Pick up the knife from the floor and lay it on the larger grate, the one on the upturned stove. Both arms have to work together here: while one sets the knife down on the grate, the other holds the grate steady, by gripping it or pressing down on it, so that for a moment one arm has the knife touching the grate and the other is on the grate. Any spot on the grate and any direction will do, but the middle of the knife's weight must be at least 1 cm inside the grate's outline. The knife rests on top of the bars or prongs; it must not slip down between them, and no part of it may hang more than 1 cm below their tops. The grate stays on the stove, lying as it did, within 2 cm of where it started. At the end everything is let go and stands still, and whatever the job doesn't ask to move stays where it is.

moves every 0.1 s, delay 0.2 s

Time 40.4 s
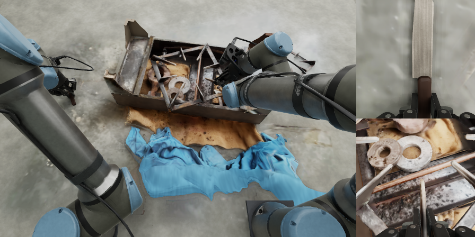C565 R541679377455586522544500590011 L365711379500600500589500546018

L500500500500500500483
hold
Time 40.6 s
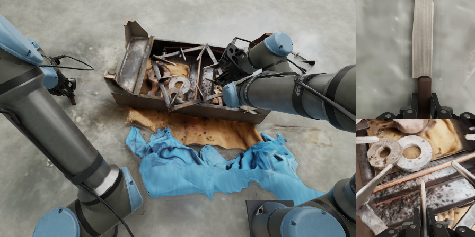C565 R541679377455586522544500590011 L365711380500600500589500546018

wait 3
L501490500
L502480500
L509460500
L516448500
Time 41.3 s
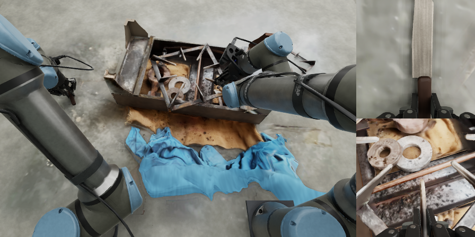C565 R541679377455586522544500590011 L365710379500600500589500546018

L525442500
L530445499
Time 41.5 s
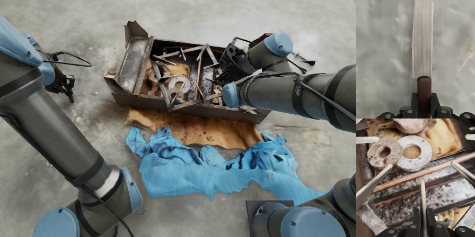C565 R541679377455586522544500590011 L366705379500600500589500546018

L535449498
L538450498
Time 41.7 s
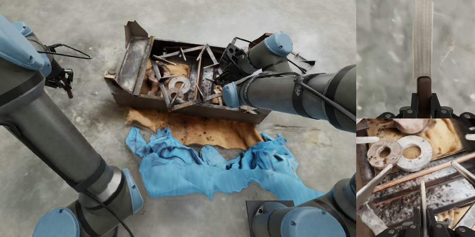C565 R541679377455586522544500590011 L370694379500600500589500546018

L541453498
L542453498
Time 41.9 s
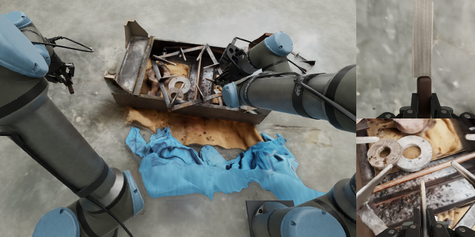C565 R541679377455586522544500590011 L378683379500600500589500546018

L543455498
L544455498
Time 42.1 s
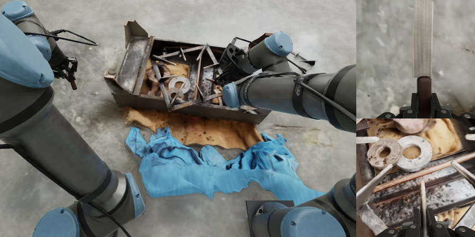C565 R541679377455586522544500590011 L385674379500600500589500546018

L546457498
L547458498
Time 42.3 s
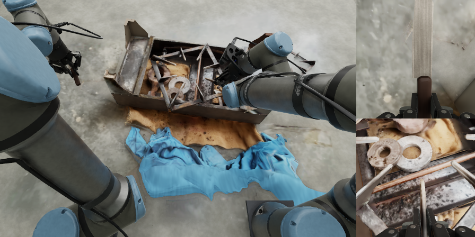C565 R541679377455586522544500590011 L393666379500600500589500546018

L548459498
L548460498
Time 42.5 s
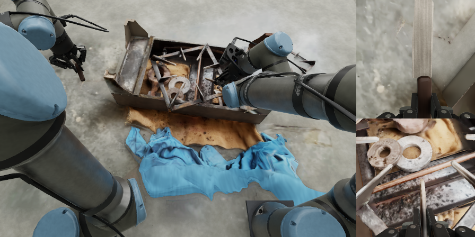C565 R541679377455586522544500590011 L402659378500600500589500546018

L548460498
L549461498
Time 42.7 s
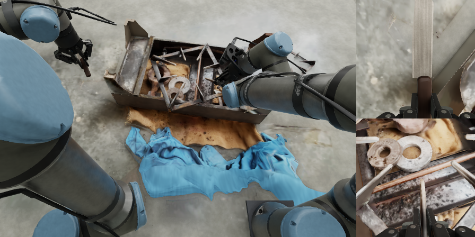C565 R541679377455586522544500590011 L410651378500600500589500546018

L550462498
L550462498
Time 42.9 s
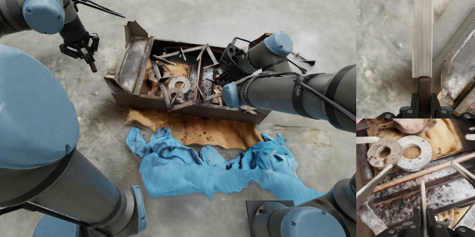C565 R541679377455586522544500590011 L419644378500600500589500546018

L532476499
L514489500
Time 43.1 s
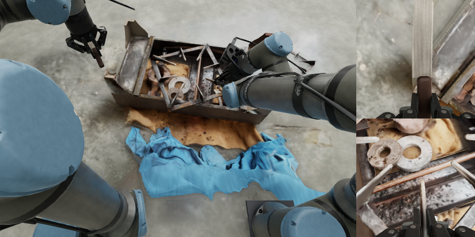C565 R541679377455586522544500590011 L428638378500600500589500546018

hold
hold
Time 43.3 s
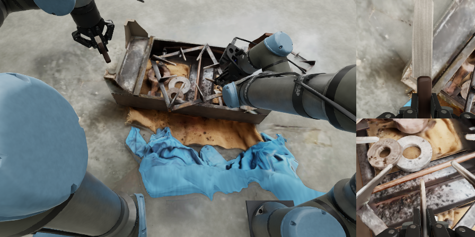C565 R541679377455586522544500590011 L434633378500600500589500546018

L513508503
L549530510500504500490
L596560514500507500490
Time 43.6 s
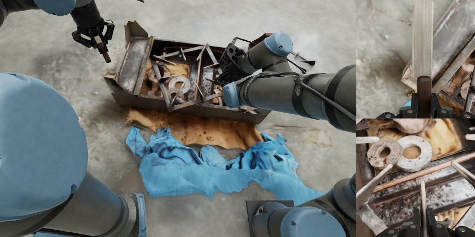C565 R541679377455586522544500590011 L435633378500600500589500546018

L634583507500511500490
L593558500500507500490
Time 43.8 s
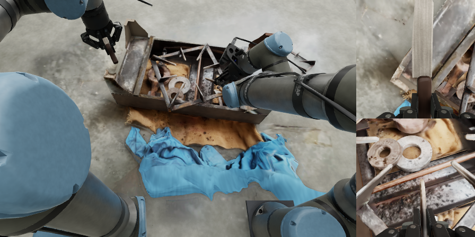C565 R541679377455586522544500590011 L445639380500600500590500544018

L593557487499507500490
L588555480500506500490
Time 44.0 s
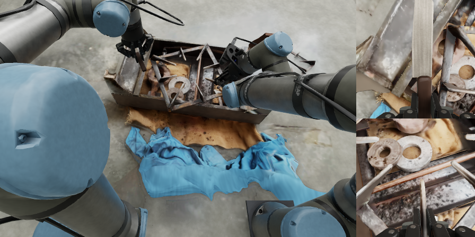C565 R541679377455586522544500590011 L468654382500600500592500538018

L592557475500507500490
L541527486
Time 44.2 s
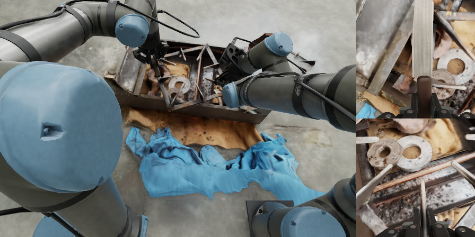C565 R541679377455586522544500590011 L482662381500600500594500535018

L510508496
hold
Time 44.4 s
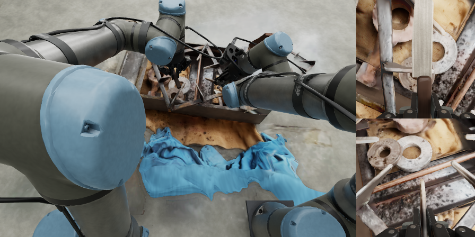C565 R541679377455586522544500590011 L498672377500600501595500531018

hold
hold
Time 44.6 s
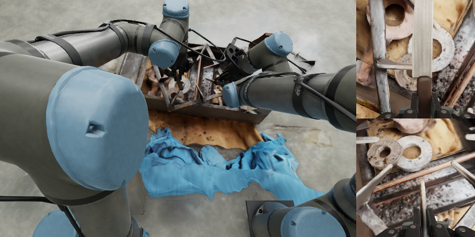C565 R541679377455586522544500590011 L499673376500600500595500530018

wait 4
L500501500
L500502500
L500503500
L500503499
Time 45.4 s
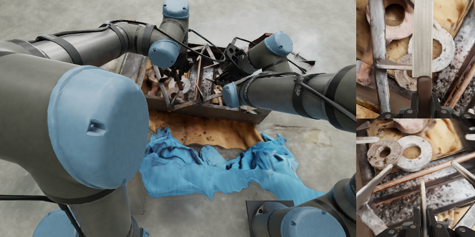C565 R541679377455586522544500590011 L499673376500600500595500531018

L500503499
L500503499
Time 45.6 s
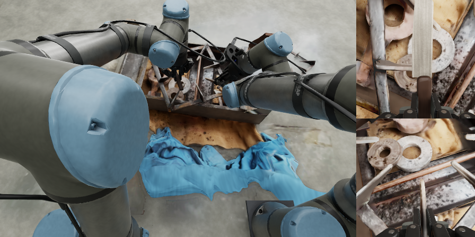C565 R541679377455586522544500590011 L499674376500600501595500531018

L500504500
L500504499
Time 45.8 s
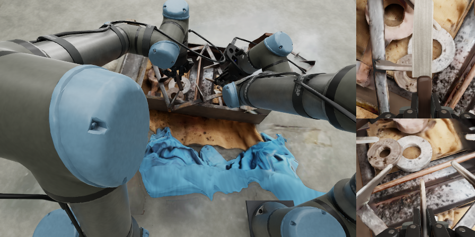C565 R541679377455586522544500590011 L499674376500600501595500531018

L500504499
L500503499
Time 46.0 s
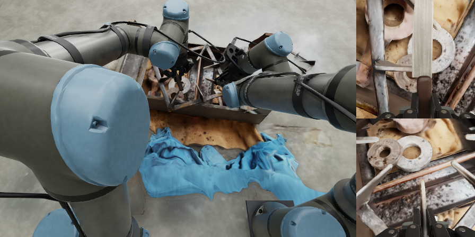C565 R541679377455586522544500590011 L499674376500600501595500531018

L500503500
L500503499
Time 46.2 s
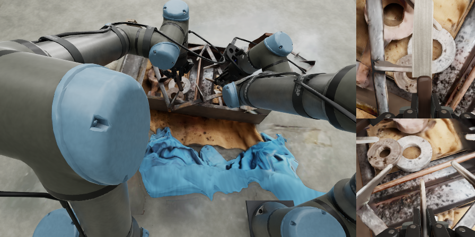C565 R541679377455586522544500590011 L499675376500600501595500531018

L500504499
L500503499
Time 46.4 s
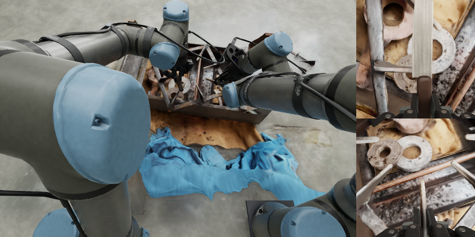C565 R541679377455586522544500590011 L499675376500600501595500531018

L500503499
L500502499
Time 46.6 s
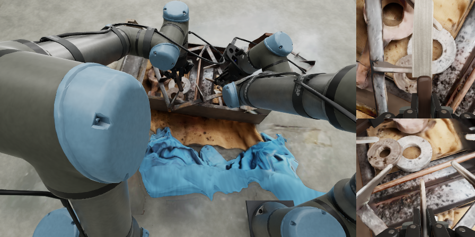C565 R541679377455586522544500590011 L499676376500600501595500531018

L500503499
L500503499
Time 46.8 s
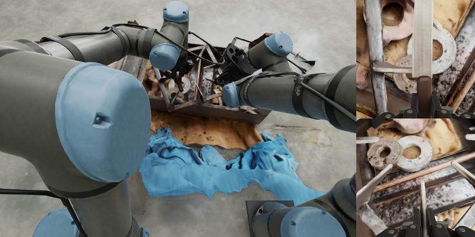C565 R541679377455586522544500590011 L499676376500600501595500531018

L500503499
L500503499
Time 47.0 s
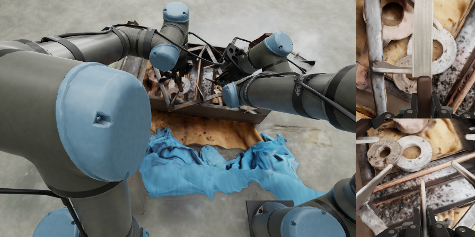C565 R541679377455586522544500590011 L499677376500600501595500531018

L500503499
L500503499
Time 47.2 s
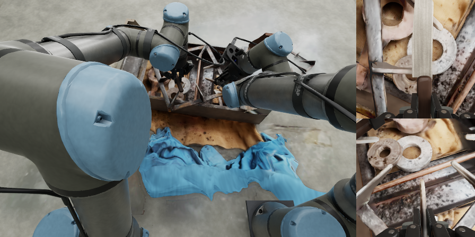C565 R541679377455586522544500590011 L499677376500600501595500531018

L500503499
L500503499
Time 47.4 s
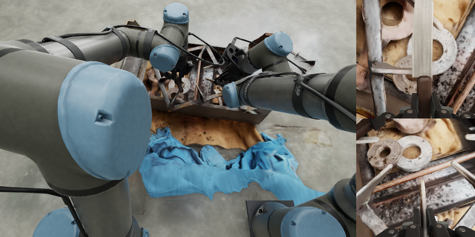C565 R541679377455586522544500590011 L499677376500600501595500531018

L500503499
L500503499
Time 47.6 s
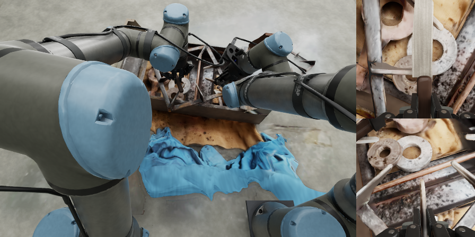C565 R541679377455586522544500590011 L499678377500600501595500531018

L500503499
L500503499
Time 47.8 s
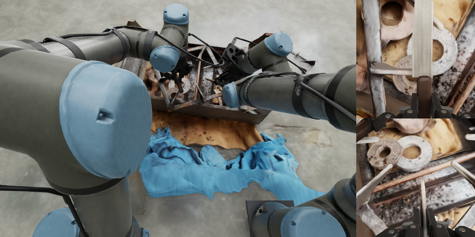C565 R541679377455586522544500590011 L499678377500600501595500531018

L500500500
hold
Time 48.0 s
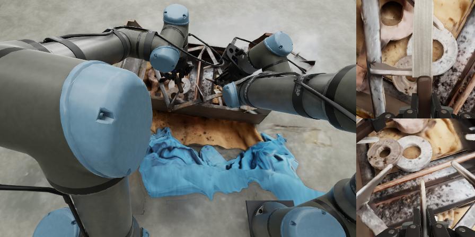C565 R541679377455586522544500590011 L499678377500600501595500531018

L500499499
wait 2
L500500499500500500522
L500500499500500500522
L500500499500500500522
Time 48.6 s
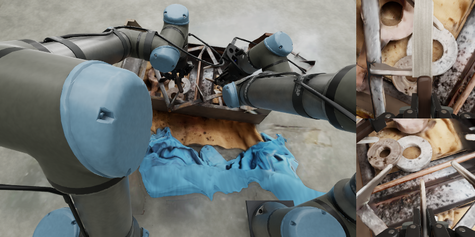C565 R541679377455586522544500590011 L499678377500600501595500531018

L500499500500500500514
hold
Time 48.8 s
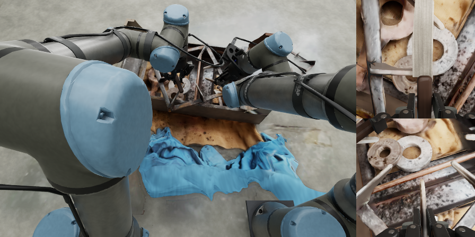C565 R541679377455586522544500590011 L499679376500600500595500531025

hold
hold
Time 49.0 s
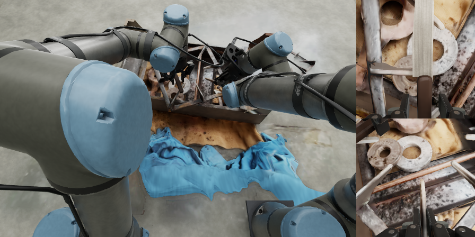C565 R541679377455586522544500590011 L499678376500600500595500531040

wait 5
R500501500500500500524 L500495500
R500501500500500500524 L500490500
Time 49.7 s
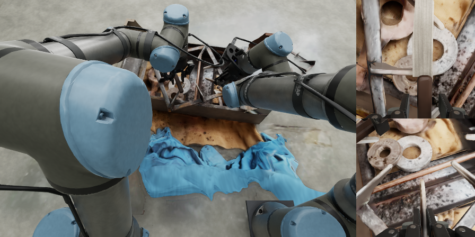C565 R541679377455586522544500590011 L499678376500600500595500531040

R504493498500500500540 L500476500500500500530
R508484496500500500540 L500466500500500500530
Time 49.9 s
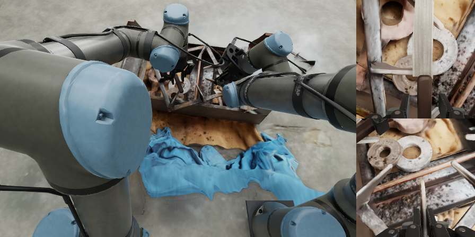C565 R541679377455586522544500590015 L499677376500600500595500531040

R517466491500500500540 L496451500500500500540
R523455488500500500540 L492444500500500500536
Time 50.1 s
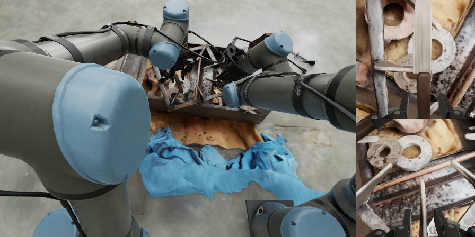C565 R541678377455587521544500590038 L499673376500600500595500531046

R528444485500500500532 L483439501500500500524
R528443485500500500520 L478441501500500500513
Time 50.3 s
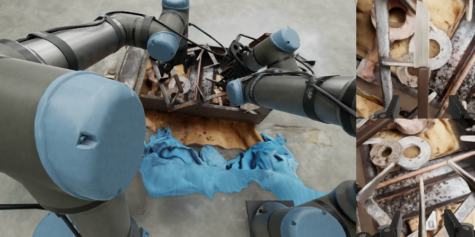C565 R544672375455587521544501590061 L498664376500600500595500531069

R518462491501500500508 L484464501
R508483496 L493485500
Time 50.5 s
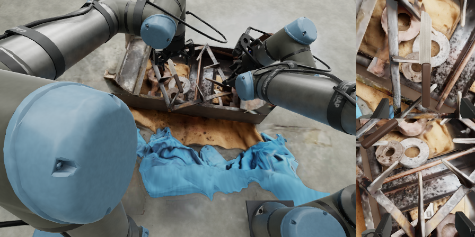C565 R548665373455587521544501590079 L497655376500600500595500531087

hold
hold
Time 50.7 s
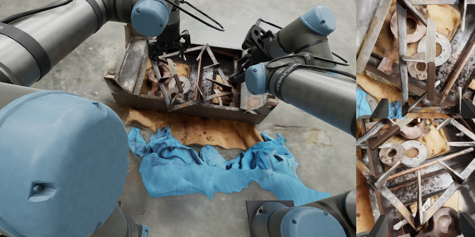C565 R553656371455587522544500590087 L493646377500600501595500531088

hold
hold
